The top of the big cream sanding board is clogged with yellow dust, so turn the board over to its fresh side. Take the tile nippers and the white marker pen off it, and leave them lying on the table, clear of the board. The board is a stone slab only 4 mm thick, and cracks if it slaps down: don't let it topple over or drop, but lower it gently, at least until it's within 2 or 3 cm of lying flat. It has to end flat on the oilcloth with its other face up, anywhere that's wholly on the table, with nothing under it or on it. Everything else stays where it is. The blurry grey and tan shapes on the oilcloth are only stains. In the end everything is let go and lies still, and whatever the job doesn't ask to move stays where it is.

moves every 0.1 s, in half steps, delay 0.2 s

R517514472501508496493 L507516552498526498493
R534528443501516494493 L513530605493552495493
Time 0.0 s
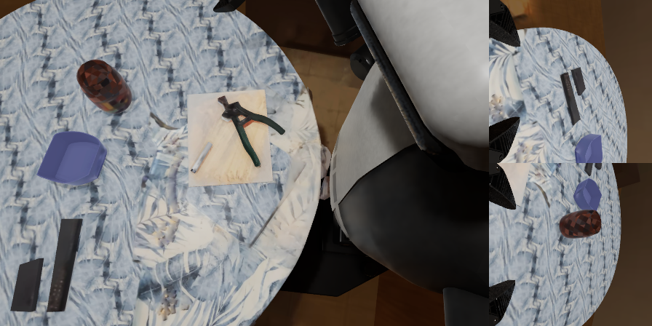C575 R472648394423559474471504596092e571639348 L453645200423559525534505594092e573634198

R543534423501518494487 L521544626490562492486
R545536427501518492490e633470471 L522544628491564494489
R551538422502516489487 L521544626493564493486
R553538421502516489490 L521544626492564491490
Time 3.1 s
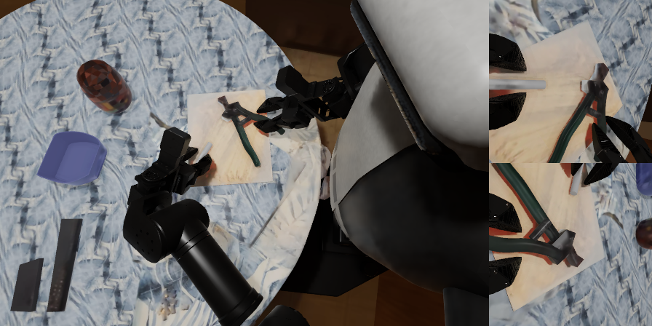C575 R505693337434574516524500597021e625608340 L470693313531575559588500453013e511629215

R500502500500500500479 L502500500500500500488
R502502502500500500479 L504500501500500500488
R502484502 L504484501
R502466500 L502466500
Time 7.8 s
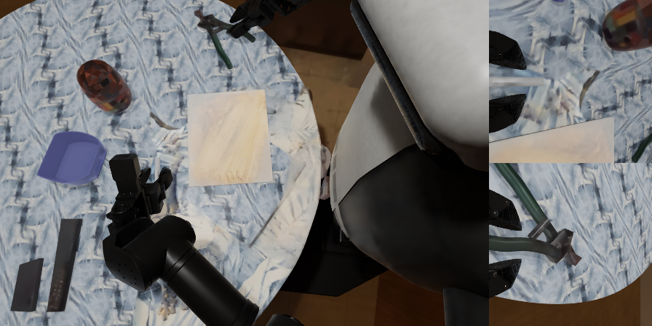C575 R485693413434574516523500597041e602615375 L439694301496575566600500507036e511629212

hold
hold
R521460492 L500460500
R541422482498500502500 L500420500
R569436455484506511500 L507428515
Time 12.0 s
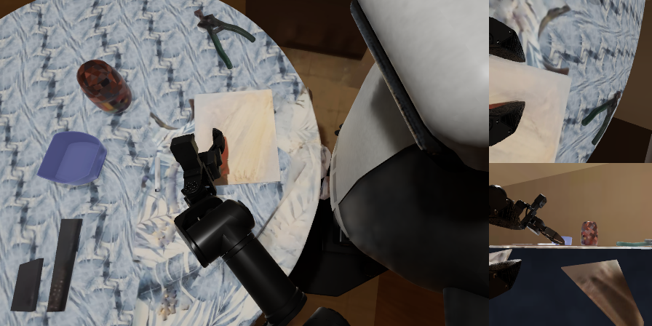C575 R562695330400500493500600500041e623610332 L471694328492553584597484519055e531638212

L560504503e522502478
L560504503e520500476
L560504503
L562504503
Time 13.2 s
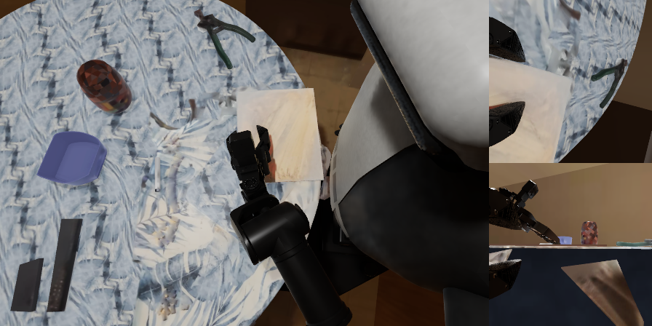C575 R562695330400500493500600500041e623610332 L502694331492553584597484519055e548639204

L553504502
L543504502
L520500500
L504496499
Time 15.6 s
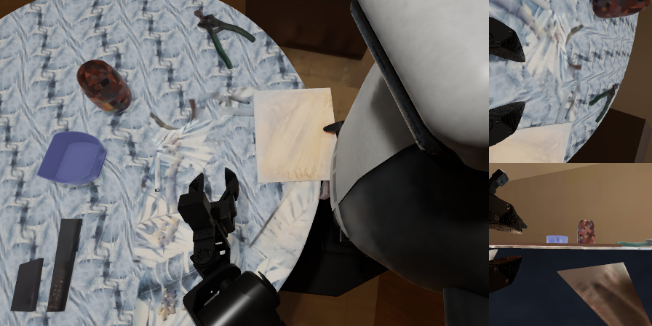C575 R552695329400500495500600500013e623610332 L479677296493554584597483519055e541629181

hold
hold
hold
hold
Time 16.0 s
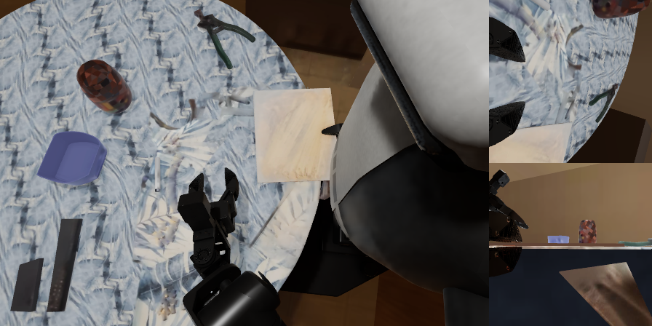C575 R552695328400500495500600500003e624609333 L479677296493554584597483519055e541629181

R500488500
R500478500
R502470500
R502468502e516474534
R502478502e510484535
R503490493
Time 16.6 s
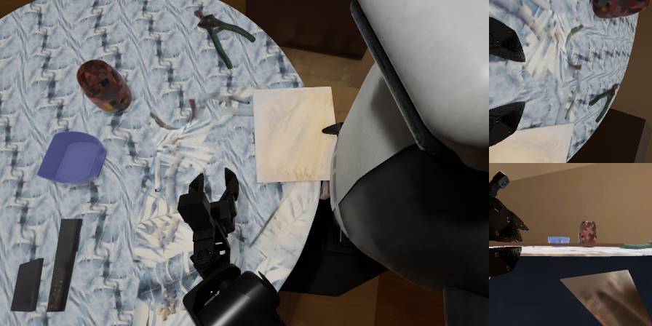C575 R551691329400500497500600501003e626607334 L479677296493554584597483519055e541629181

R499496494
R498496502
R498496502
hold
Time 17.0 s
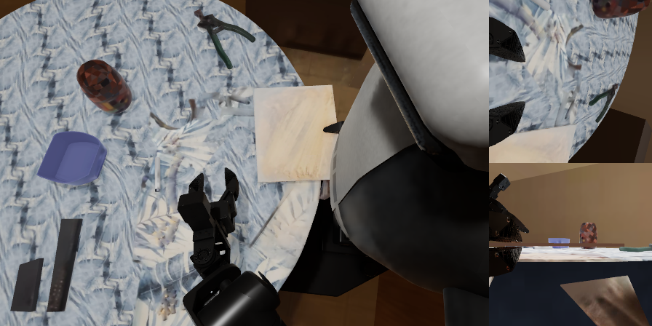C575 R551690328400500495500600500003e627604337 L479677296493554584597483519055e541629181

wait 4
R499478508512502500497
R497458515525502502497
R493434528545508500497
R487420541561516499497e530440484
R484410546567520498497e525442479
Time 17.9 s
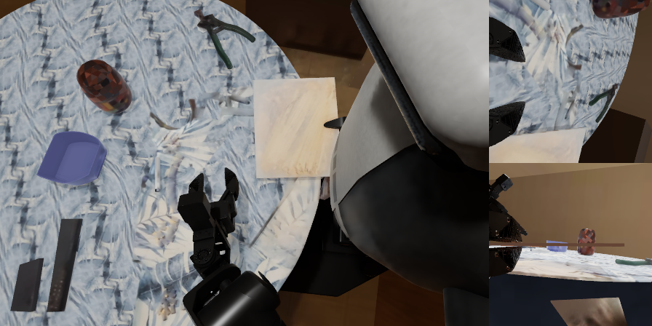C575 R550682331400500497500598520003e630599335 L479677296493554584597483519055e541629181

R479412539566518496497
R477418541570522493497
R476426547572524491497
R477438543569522487497e500498498
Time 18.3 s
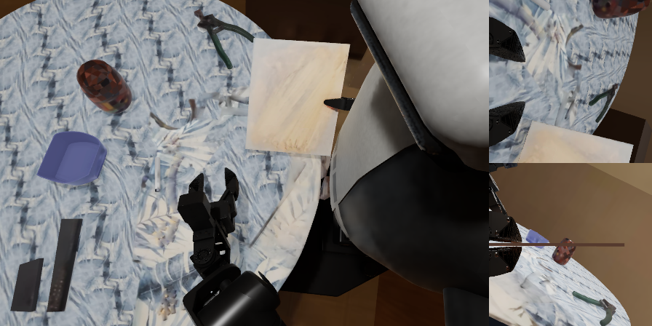C575 R545663342401501515511571570003e634589329 L479677296493554584597483519055e541629181

R476448533565520486497e498508509
R480464522557514488497
R483476519551512489497
R488486525550512487497e498508511
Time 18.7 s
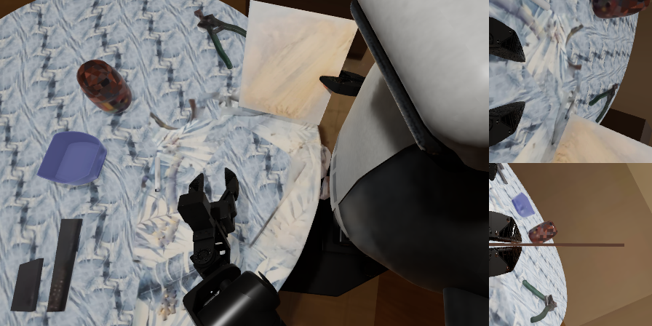C575 R541653347403501526525536590003e634588327 L479677296493554584597483519055e541629181

R488486523550510485497
R489494520556506482497
R491498520561506481497
R496510513567502479497
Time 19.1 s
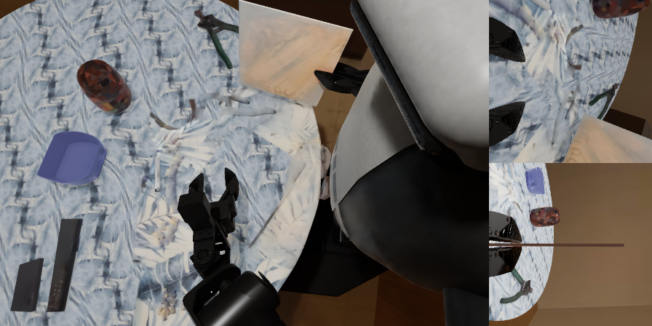C575 R538652350406502533533497594003e634589328 L479677296493554584597483519055e541629181

R499518508571498479497e503492518
R506536501571490479497e501502516
R511542494570484481497
R518558489570480485497
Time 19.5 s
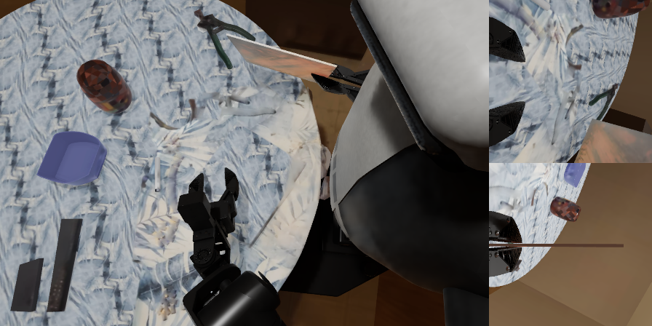C575 R538658350405501530525446581003e635588330 L479677296493554584597483519055e541629181

R524566485569478487497e491528526
R527574483568472492497e488534547
R531574470564466496497
R531576470561464499497
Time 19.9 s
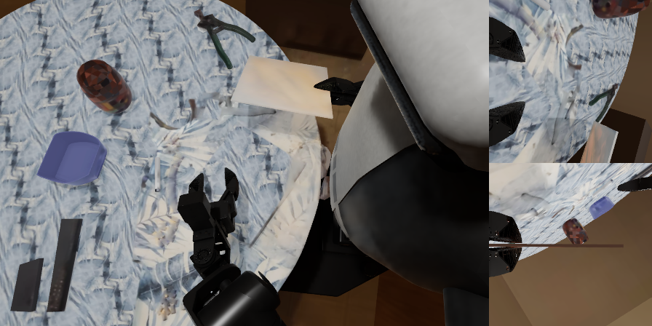C575 R543672346401501512505411545003e633593334 L479677296493554584597483519055e541629181

R531574472557464502497e473548550
R523556482542474505497e475540551
R516538479527478505497
R508530486513488506497
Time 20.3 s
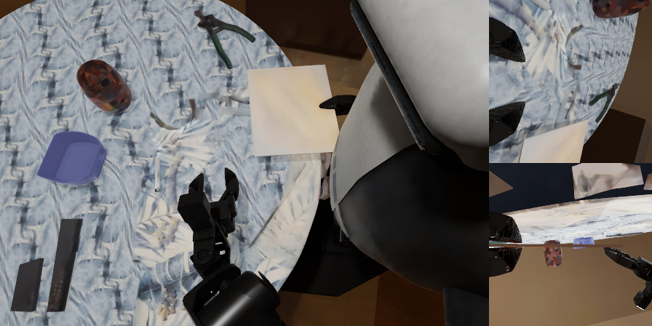C575 R549687341401502488498400506003e629601341 L479677296493554584597483519055e541629181

R502530498
R496524501e478526522
R498518498e482518526
R499510494
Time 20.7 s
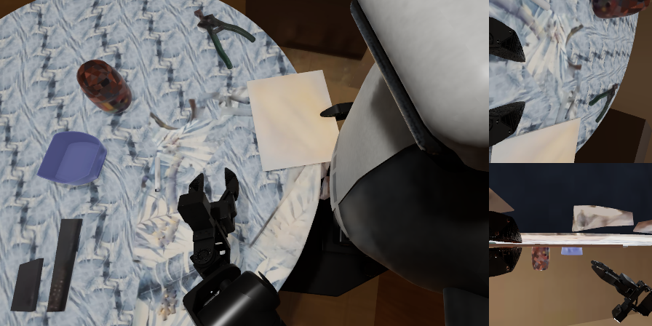C575 R550694340401501484499400499003e625607345 L479677296493554584597483519055e541629181

R499506494
R500502500
hold
hold
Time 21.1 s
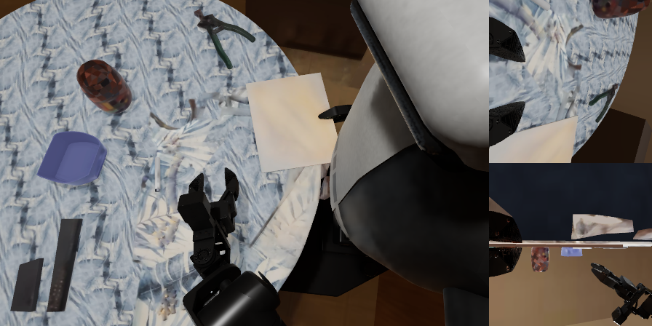C575 R550696340401500483500400500003e623609347 L479677296493554584597483519055e541629181

hold
R502500502500502500537
R500500502500502500537
R500500500500500500531
R500500500500500500514
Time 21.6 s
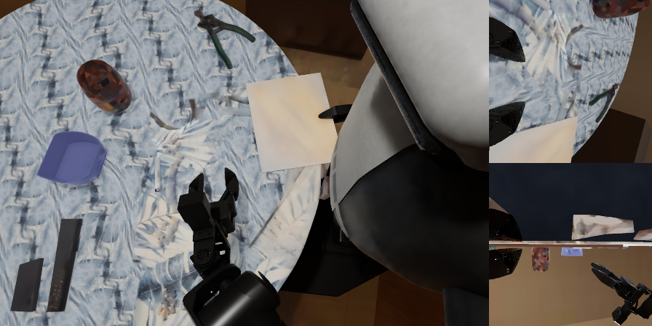C575 R550696340401500484500400500026e623609347 L479677296493554584597483519055e541629181

hold
hold
hold
hold
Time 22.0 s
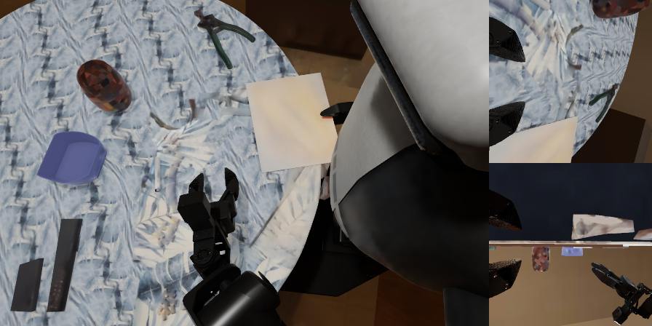C575 R550696340401500484500400500039e625605348 L479677296493554584597483519055e541629181

R523498504499496474516
R544496506500492447516
R548486507501488439522
R533484502501488437514
R512482500500488435508e514370565
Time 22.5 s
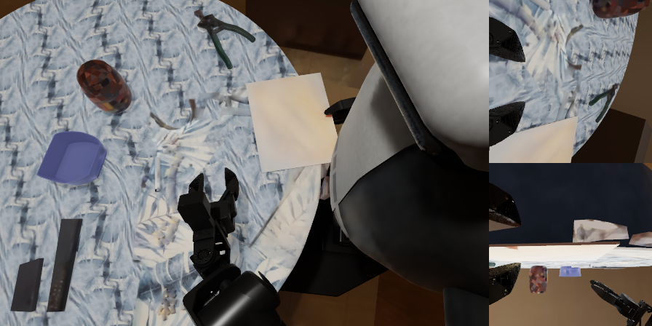C575 R556697341407531479469405499056e630592353 L479677296493554584597483519055e541629181

R504484497500488431500e498384565
R495484493500488433500
R489482494500488433500
R485482495500486433500
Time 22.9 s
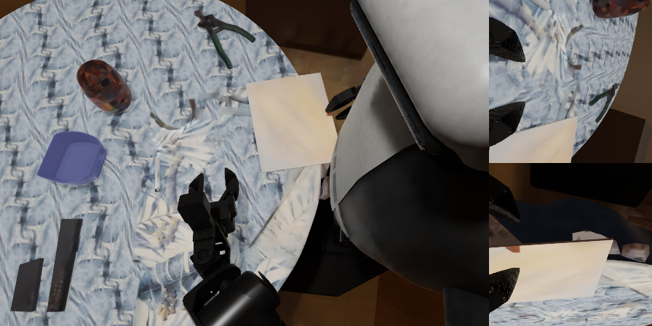C575 R559697341437573474426433495064e631572365 L479677296493554584597483519055e541629181

R483484495500486435500
R479486496500486435500
R474486493501486437500
R464494494500490467500
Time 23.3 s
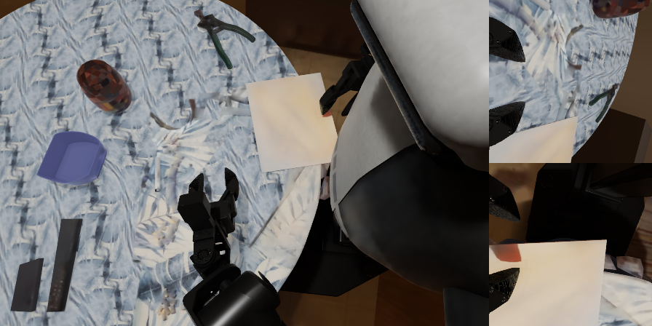C575 R560695341492595471402488487064e624572377 L479677296493554584597483519055e541629181

R461506489
R489510494
R497504496
hold
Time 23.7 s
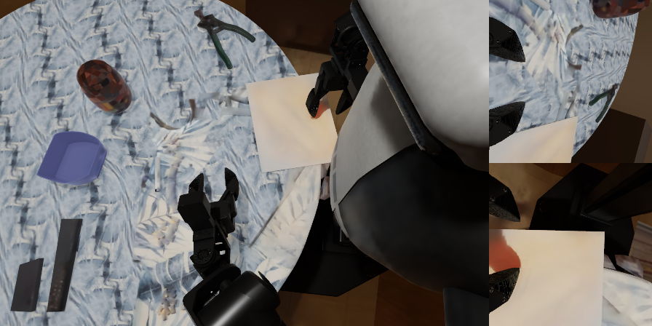C575 R554695340500595470401495484064e618580384 L479677296493554584597483519055e541629181

hold
hold
R498504500
R492506499
R486504499
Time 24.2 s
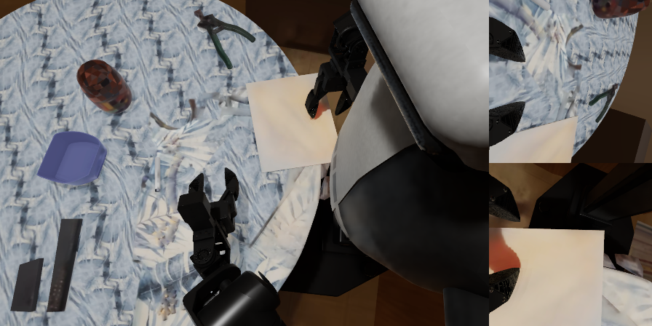C575 R554696340500595470402495483064e617582384 L479677296493554584597483519055e541629181

R483502495
R472500493
R464500492
R454498492
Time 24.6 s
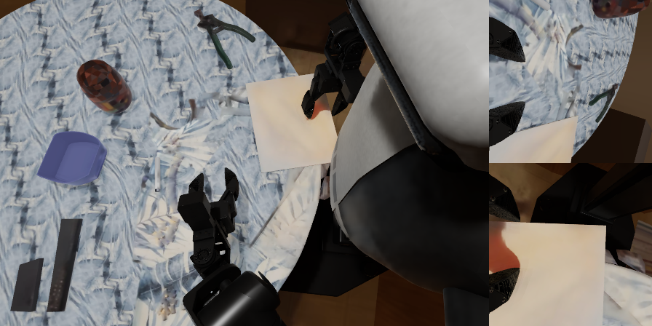C575 R551696339501596470401496483064e615585385 L479677296493554584597483519055e541629181

R452500491
R450500491
R450498491
R450498491
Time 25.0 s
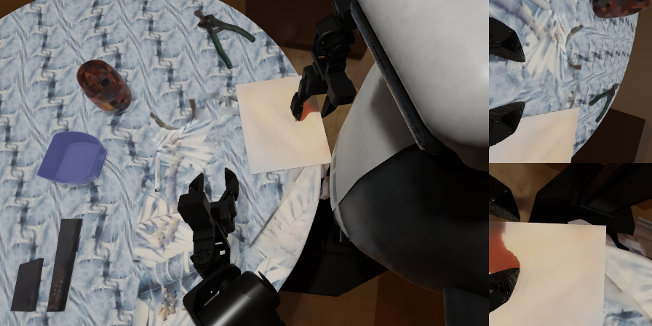C575 R542696338501596470401496483064e611592386 L479677296493554584597483519055e541629181

R450500491
R450500491
R450500491
R468492494
